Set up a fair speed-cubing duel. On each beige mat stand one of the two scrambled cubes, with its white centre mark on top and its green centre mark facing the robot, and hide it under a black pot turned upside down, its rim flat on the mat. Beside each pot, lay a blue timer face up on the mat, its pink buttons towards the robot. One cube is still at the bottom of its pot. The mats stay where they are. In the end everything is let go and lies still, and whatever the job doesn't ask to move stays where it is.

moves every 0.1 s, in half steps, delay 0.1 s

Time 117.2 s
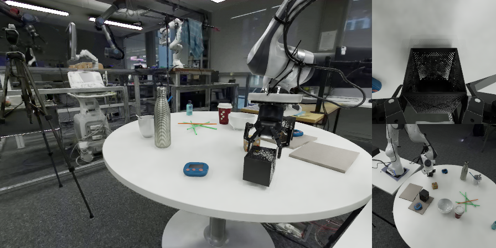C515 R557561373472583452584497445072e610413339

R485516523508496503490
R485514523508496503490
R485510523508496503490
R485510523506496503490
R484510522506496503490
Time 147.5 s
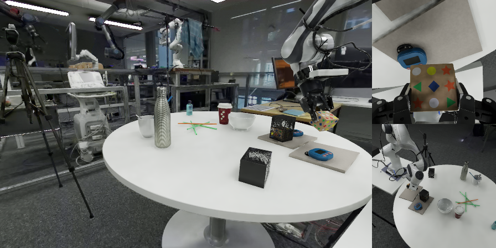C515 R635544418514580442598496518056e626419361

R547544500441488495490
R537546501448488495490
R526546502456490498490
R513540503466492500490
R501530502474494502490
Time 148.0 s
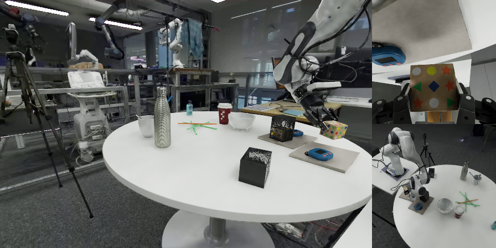C515 R645554418522561424597495524056e623435378

R494522501479496504490
R490518498485498506490
R489516497488498506490
R488516495488500508490
R486510494490500507490
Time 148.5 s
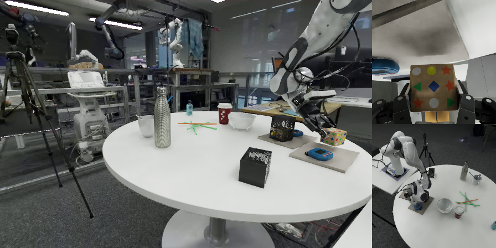C515 R647560418524556421596495526056e622443383

R486508494490500507490
R483508493490500507490
R483510493493500508490
R483506493493500508490
R483506493493502508490
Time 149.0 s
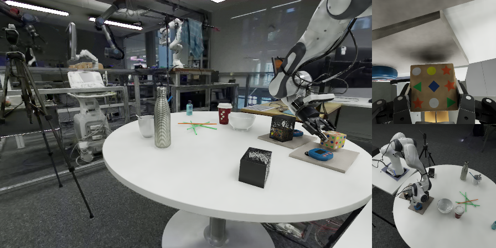C515 R647563418525555420596495527056e621446385

R481508494493502508490
R481506494494502510490
R481502494494502510490
R480500492494502510490
R478498493496502509490
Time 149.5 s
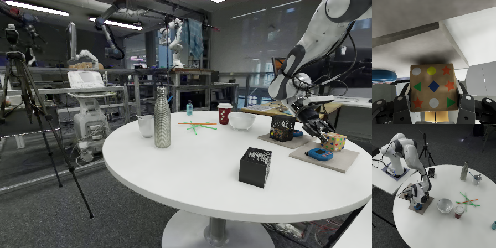C515 R648564418525554420596495527056e622447386

R478496493496502509490
R478496493496502509490
R481496494496502509490
R486494494495502507490
R490494494496502505490
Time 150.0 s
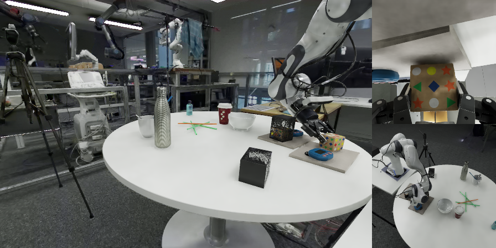C515 R646565418524554419596498527056e622447386

R494496497
R496498497
hold
hold
hold
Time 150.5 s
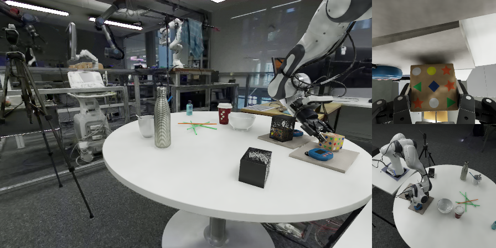C515 R645564418522553418596500526056e622447386

hold
R500500500502500499531
R500500500502500499531
R499496503502500499531
R498492505502500499524
R497480511502500499515
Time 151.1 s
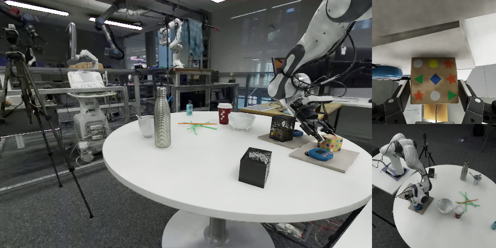C515 R645564418522553418596500526081e622447386

R495468516500500500506
R493450526
R491438531
R487432531507502501500
R484432526513502503500
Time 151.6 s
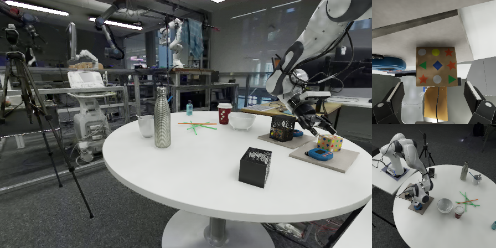C515 R643557422522553418597500526087e623445385

R472442508525506505500
R461450491538510508500
R449464470548514509500
R441474452554516508500
R435478435556518509500
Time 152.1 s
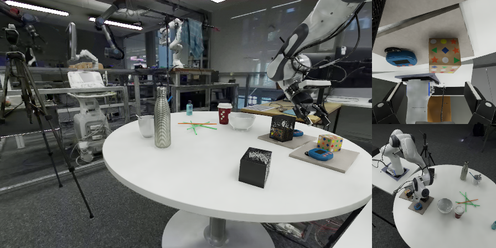C515 R636550426515569429598501522087e624434376

R430482426558518508500
R426484419557520506500
R425486415557520506500
R424488413553522506500
R422488414551522507500
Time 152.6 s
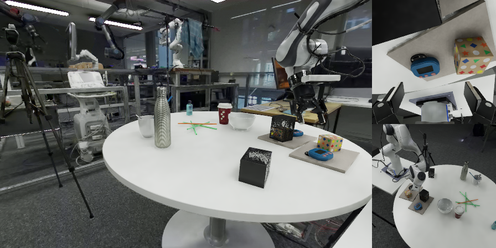C515 R622548418507589454599498512087e627415355

R420488415548522507500
R419490418545522504500
R420490420540522504500
R421490421535522502500
R426492426532520501500
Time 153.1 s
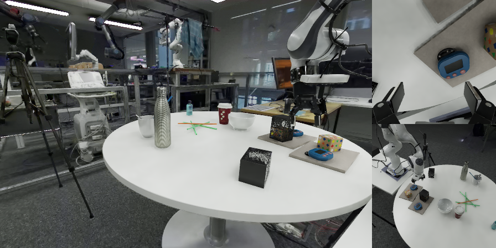C515 R607547406501597476600499498087e633406336

R428492429530520501500
R428494431527520500500
R431494432524520499500
R432494434524518499500
R431496436523518497500
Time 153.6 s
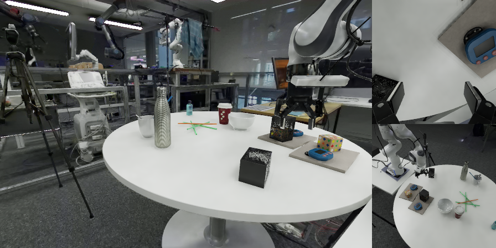C515 R591547395499599489599499485087e635404326

R432496438523518497500
R432498438521518498500
R433498440523518497500
R434500442523518497500
R432500443527520495500
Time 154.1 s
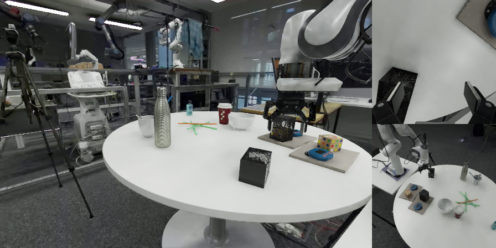C515 R576547384502600499596498473087e634404321

R432502443527520495500
R430502444530518493500
R430506444532518492500
R431508450534518492500
R430512455534518492500
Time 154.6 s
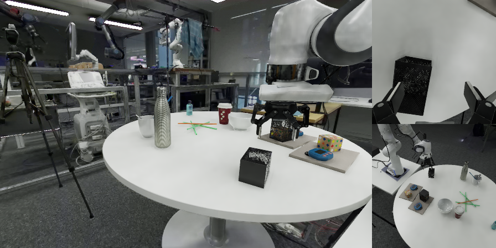C515 R563547373508598517592499462087e630404318

R437514465530516489500
R443514473526514489500
R452514482521512489500
R460514487518508491500
R464514487516506492500
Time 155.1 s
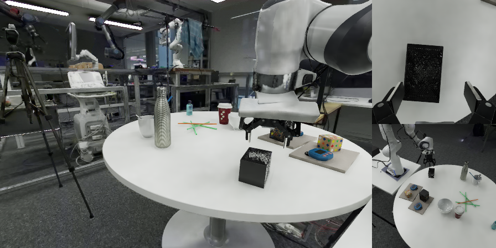C515 R554548367517593532588500453087e624405320

R468516485516506492500
R468516483516504492500
R468516483516504492500
R472516485512502494500
R476516488511502494500
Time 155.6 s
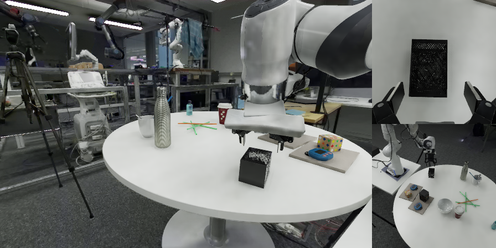C515 R550549365523589539586500449087e618407325

R478516489509500495500
R479516490511500494500
R482514491509500495500
R482514491509500495500
R482516491507500496500
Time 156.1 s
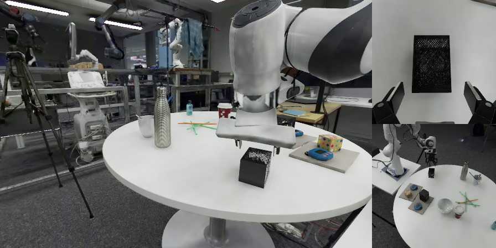C515 R548551364527586543585500447087e613409328

R485514492505498497500
R487512493
R491508496
R494506497
R494504497
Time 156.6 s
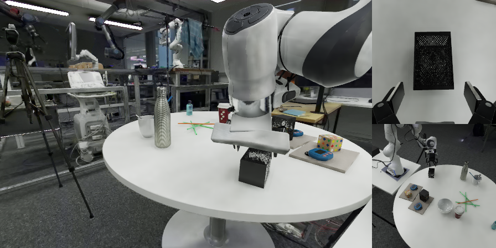C515 R546552363529585544584499446087e610411330

R495504496
R498504496
hold
hold
hold
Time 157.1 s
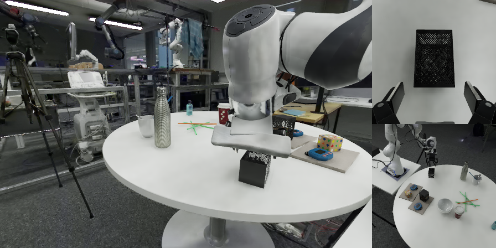C515 R546553362528584546585500448087e609411330

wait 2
R502502504
R503508505
R504518507
R504528507
R505534506
R502538504
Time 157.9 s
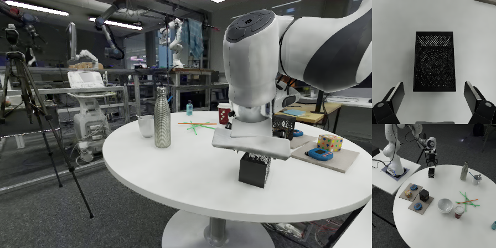C515 R547555364529584547585500448087e608412332

R499538503
R496538502
R496536500
R496534500
R495528498
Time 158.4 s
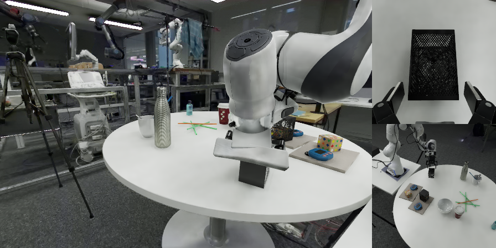C515 R548561366530583547585499447087e605414335

R495526498
R495524498e486506498
R495524498e487506496
R495518496
R495516494
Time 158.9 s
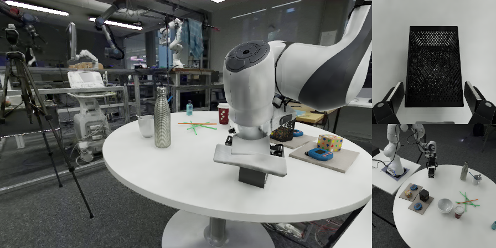C515 R549564367530583547585499447087e603416336

R495516496
R494514497
R494512497
R493508495496498505500
R492506493496498505500
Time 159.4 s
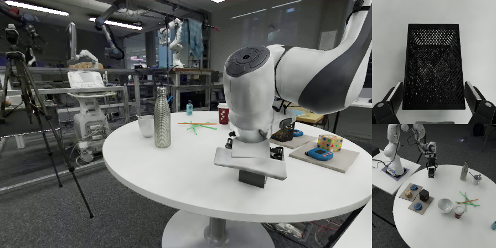C515 R549566367530583547585499447087e602416337

R494506492
R497504495
R500502496
hold
R504500498
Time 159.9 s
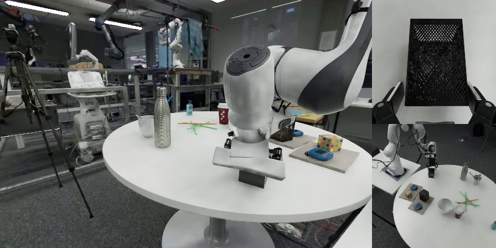C515 R548566366528585545585500448087e601417337

R506500499
R506500499
R504498500
hold
hold
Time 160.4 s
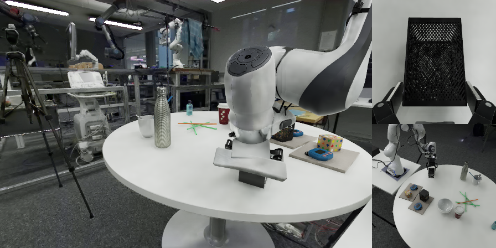C515 R548567366528585545585500448087e601417337

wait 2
R501496502500500500460
R501496502500500500460
R501496502500500500460
R500496500500500500460
R501492502500500500460
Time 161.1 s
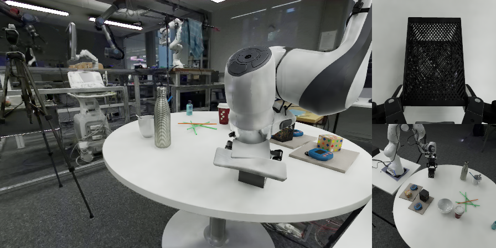C515 R548567366528585545585500448072e602416337

R501488502500500500460
R500474500500500500460
R502460499
R506440499
R510426497
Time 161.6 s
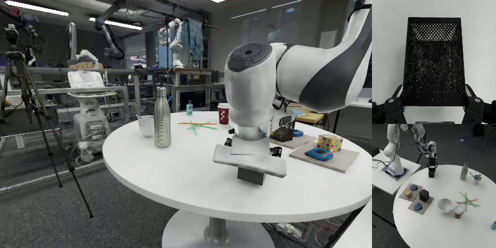C515 R547563367527585546586500449072e605414334

R521412502492498502490
R534404509488496504490
R549406522480492506490
R562412529473490509490
R571424533468488512490
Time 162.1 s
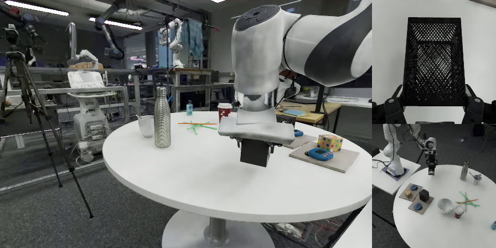C515 R550549369523589538588498452072e617408326

R578432538466486513490
R582442541463484515490
R581448539460482514490
R581456539460482514490
R577460539457482513490
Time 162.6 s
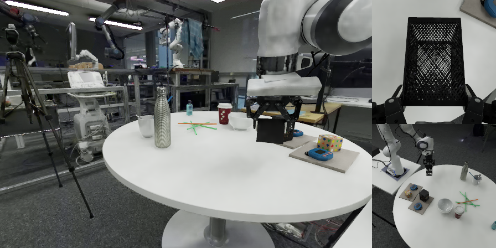C515 R565539379513598517592494462072e634404316

R575466536456482511490
R576470533452482507490
R572472530449482506490
R567470533448482504490
R563472539447484502490
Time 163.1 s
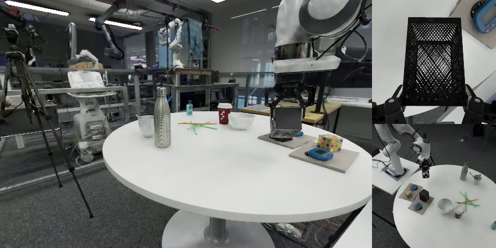C515 R581533387506600492596492474072e641403317

R561474545446484501490
R562482551444486500490
R561486556443486498490
R563492560442486496490
R562494563443486494490
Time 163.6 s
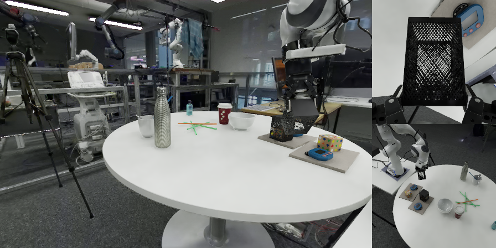C515 R596528394506593464599489487072e638404327

R560496564443486494490
R558496565442488492490
R558496565442488492490
R557498567443488489490
R560500568443490489490
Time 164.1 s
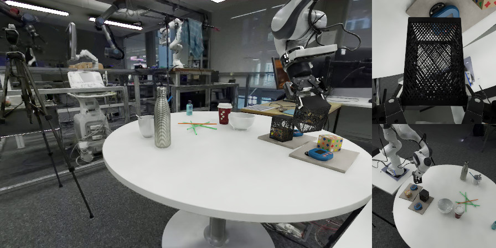C515 R609526402513580441599484500072e628410344

R563500569443488486490
R564502568445488486490
R566504567448488482490
R557506563453490484490
R547506557458490484490
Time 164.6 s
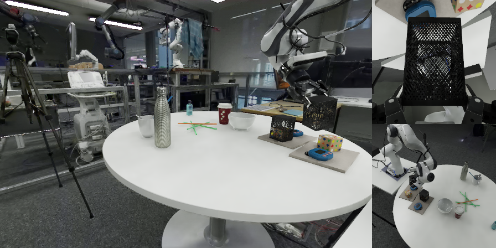C515 R624525412521557420597480512072e620424366

R535506547464492487490
R527504540469492489490
R523504535474494489490
R521502532477494490490
R519504528477496490490e488580551
